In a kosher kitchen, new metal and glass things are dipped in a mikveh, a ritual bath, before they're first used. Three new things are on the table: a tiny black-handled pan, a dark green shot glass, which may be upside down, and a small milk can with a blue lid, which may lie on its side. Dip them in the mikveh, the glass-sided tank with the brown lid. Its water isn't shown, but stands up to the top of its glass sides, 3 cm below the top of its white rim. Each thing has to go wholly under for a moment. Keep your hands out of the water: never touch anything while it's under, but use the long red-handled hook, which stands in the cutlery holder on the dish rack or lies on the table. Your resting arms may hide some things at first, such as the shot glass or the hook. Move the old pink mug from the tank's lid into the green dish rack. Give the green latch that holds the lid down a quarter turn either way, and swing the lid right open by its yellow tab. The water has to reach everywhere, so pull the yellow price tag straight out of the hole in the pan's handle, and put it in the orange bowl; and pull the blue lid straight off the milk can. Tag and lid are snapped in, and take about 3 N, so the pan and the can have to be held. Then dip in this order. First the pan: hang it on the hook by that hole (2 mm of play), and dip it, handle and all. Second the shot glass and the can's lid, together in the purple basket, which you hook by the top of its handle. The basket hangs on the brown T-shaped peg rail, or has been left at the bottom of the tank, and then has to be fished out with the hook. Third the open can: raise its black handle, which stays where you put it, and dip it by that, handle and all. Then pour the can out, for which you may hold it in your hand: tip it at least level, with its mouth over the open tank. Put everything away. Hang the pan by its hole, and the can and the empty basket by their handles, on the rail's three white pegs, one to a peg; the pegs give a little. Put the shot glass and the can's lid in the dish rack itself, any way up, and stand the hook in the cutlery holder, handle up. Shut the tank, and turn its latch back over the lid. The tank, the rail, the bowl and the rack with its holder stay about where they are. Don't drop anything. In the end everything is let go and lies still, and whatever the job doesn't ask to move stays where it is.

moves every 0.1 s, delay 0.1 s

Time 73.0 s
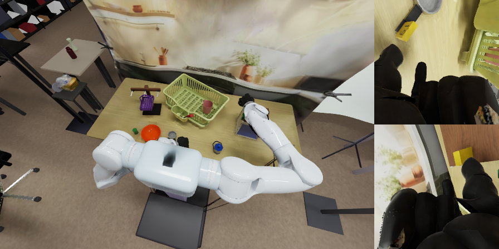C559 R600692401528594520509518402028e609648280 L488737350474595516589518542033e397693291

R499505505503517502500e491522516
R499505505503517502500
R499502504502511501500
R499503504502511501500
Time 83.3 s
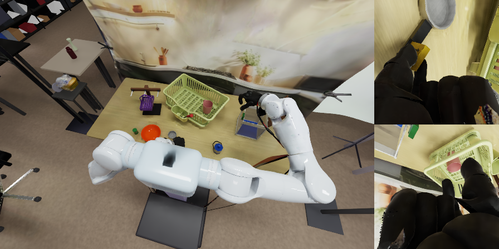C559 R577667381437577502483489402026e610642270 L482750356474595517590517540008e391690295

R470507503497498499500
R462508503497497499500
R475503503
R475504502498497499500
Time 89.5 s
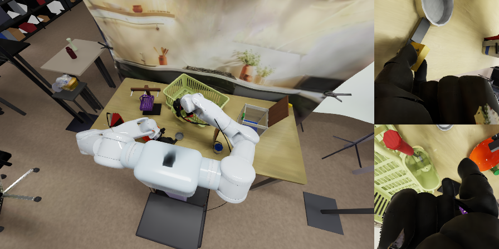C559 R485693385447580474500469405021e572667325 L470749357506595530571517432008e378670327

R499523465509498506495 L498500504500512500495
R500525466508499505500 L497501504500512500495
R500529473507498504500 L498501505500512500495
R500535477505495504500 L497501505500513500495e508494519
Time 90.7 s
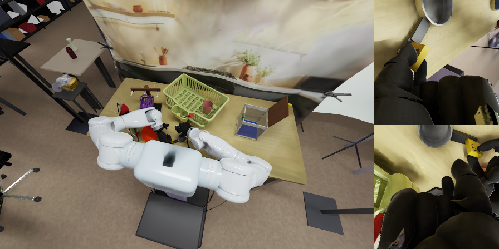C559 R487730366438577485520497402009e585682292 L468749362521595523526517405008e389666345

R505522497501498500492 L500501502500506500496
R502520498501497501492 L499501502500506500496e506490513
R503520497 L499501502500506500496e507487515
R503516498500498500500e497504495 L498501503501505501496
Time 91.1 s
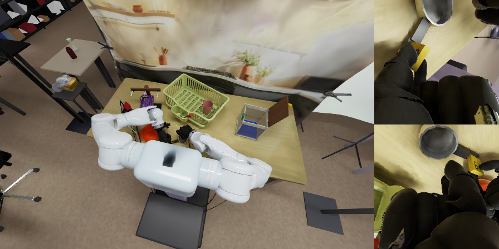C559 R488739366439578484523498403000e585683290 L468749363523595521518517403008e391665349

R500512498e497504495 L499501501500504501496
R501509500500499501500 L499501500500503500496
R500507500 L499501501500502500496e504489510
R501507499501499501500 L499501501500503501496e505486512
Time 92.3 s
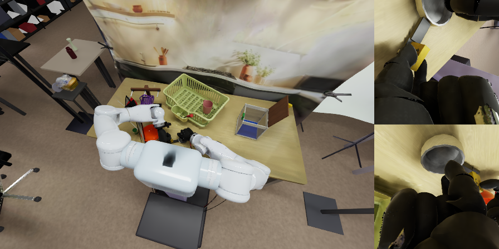C559 R489746365439577483527500404000e584685289 L468750364524595519511517402008e395658355

hold
hold
hold
hold
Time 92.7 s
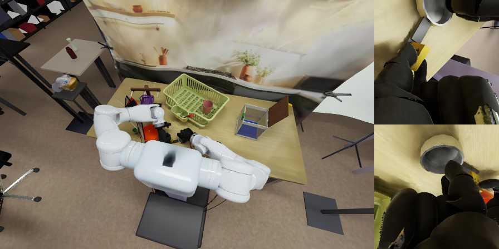C559 R489746365439577483527500404000e584685289 L468750364524595519511517402008e395658355

R500502501500498500500
R501505502500496500500
R501505503500497500500
R500505503500497500500
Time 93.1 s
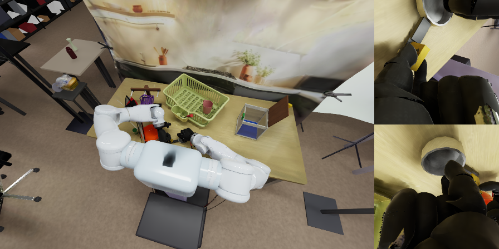C559 R490747366439577481531500405000e584684290 L468750364524595519511517402008e395658355

R500505502500496501500
R501504503500497501500
R501505503499497500500
R499506502499496500500
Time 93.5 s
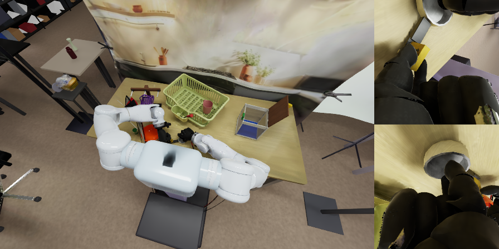C559 R490749366440576477536500407000e584684291 L468750364524595519511517402008e395658355

R500505502
R500505502
R499506501500499500500
R499504500
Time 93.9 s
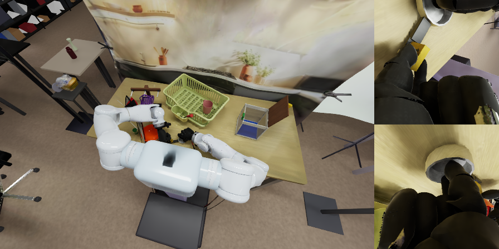C559 R490751367440576475537499407000e583684293 L468750364524595519511517402008e395658355

R499504500
R499505500
R499504500
R499505499
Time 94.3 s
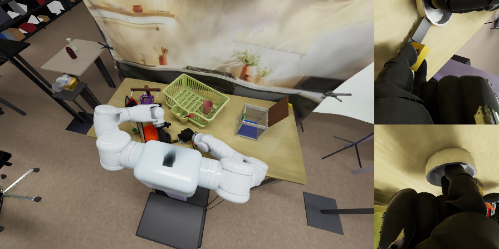C559 R490753367440576475538500407000e582685293 L468750364524595519511517402008e395658355

R499508499
R499506499
R500507498
R500509498
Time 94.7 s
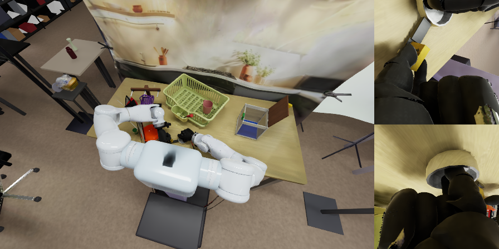C559 R490754368440576476538500407000e581685293 L468750364524595519511517402008e395658355

R500500500500500500500
R500500500
hold
hold
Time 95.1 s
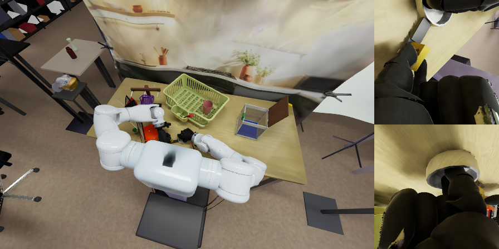C559 R489754368440576476538501408000e581685294 L468750364524595519511517402008e395658355

L501494500
L501489500
L500486501
R501502499 L501485501e498485505
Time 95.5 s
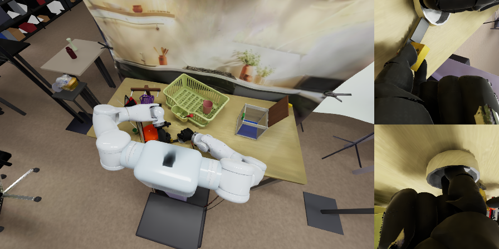C559 R489754368439576476538501408000e581685294 L468747364524595519511517402008e394657356

R501503499 L502490501e500487506
R501503498 L500497500
R500502498
hold
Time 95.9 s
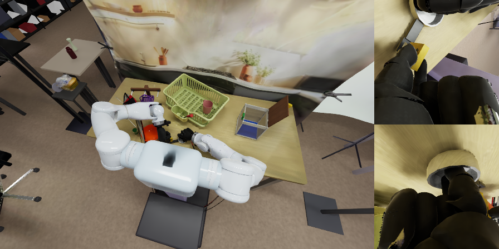C559 R490754368440576476538500407000e581685294 L468744364524595519511517402008e394653357

hold
hold
R500488499 L498490501500498500496
R500475499 L495481502500496500496
R508467498502497500514 L492483506501493500496
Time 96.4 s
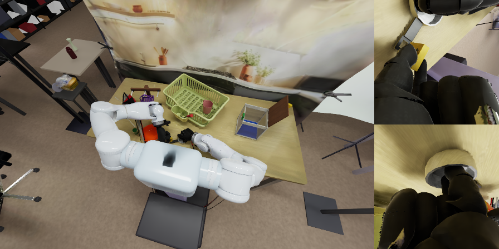C559 R490752367441576475538499408000e583684293 L467742364524595519513517402008e392652356

R517467497504495500507 L490490508501490500496e486486494
R526476493504493498506 L488494507500489500496e487487493
R530482490504492497500 L486497506500489501496
R532485490504492497500 L487497505500489500496
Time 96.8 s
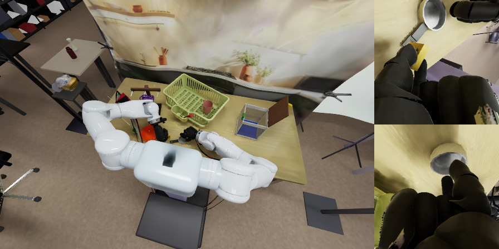C559 R498743363444578472546501411007e591678290 L463738367521595523526517405008e386647353

R531485490504492497508 L487497505500488500496
R531484490504492497508 L487497505500487500496
R530485491504492497500 L488497505500488500496
R531485492505492496507 L489497504499489500496
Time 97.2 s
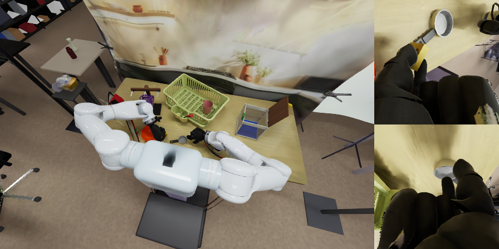C559 R511738358452582469556502417013e599669285 L458736369516595527543518411008e380645348

R532485492505491496507e513482484 L490498503499490500496
R530486492504492497500e510484486 L491499503500492500496
R530488493504492497506 L492498502500492500496
R531488493504491497506 L492498502500491500496
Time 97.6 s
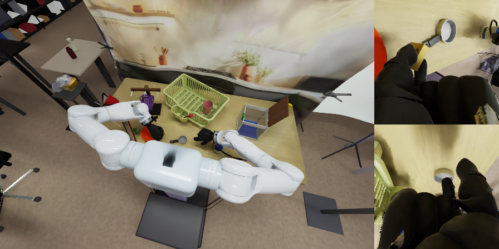C559 R523734353461586468567503426020e604661279 L454736371513595528554517418008e376644344

R534487495504491497500 L491498503500491500496
R523491498503495497500 L494499502500495500496
R524492499503495497505 L494499502500494500496
R529490495504491497505 L492498502500491500496
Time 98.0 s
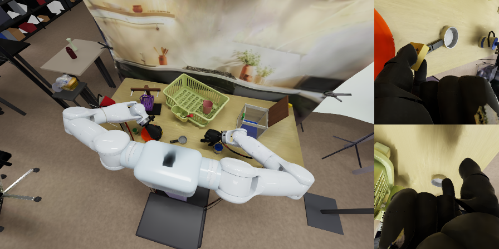C559 R534730350468589468575503434024e607655276 L452735372510595530563517424008e373642340

R537489497504491496500 L489498502500490500496
R522492500503495497500 L494499501500494500496
R521492500503495497500 L494499502500494501496
R528490496504491497500 L493498503500492500496
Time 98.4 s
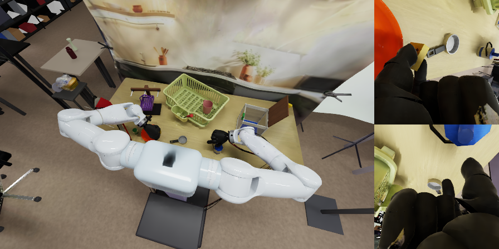C559 R545728348476592468582502443027e609650273 L448734373506595531571517432008e371641336

R536489497504491496500 L490499503500491500496
R521492500503495498500 L489499503499489500496
R507496503 L488498503499488500496
R500498502 L485498504500486500496
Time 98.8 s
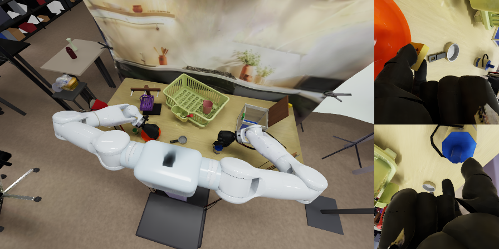C559 R555725346483594470588500452027e610646271 L445734374502595531580517443008e368639332

R500498502 L484498504500485500496
R500498502 L483499504500483501496
R500498502 L482500505500482501496
R500498502 L483501503499484500496
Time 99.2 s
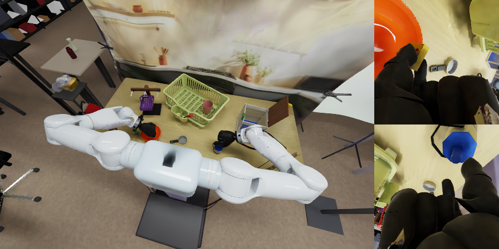C559 R555725346483594470588501452027e610646271 L438733377494595531592517464008e365637325

R500498501 L484503503499486500496
L488508502499489500496
L490512501499492500496
L493518500500495501496
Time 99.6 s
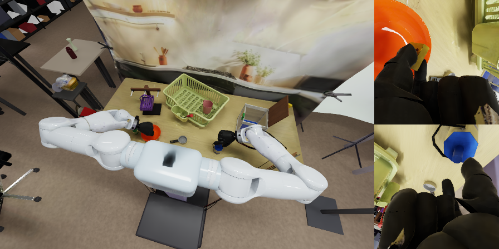C559 R555725346483594470588501452027e610646271 L433735379489595529597517483008e364635322

L497520499
L499518497
L498514499
Re501495503 L498512499
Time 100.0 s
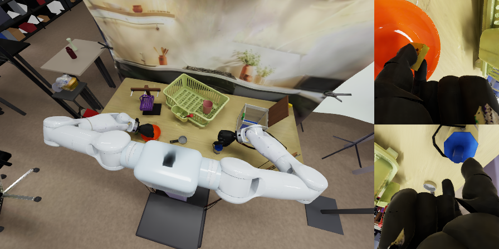C559 R555725346483594470588501452027e610646271 L432741379488595529597517485008e365637324

Re501495504 L499510499
L499509498
L499509499
L499509499
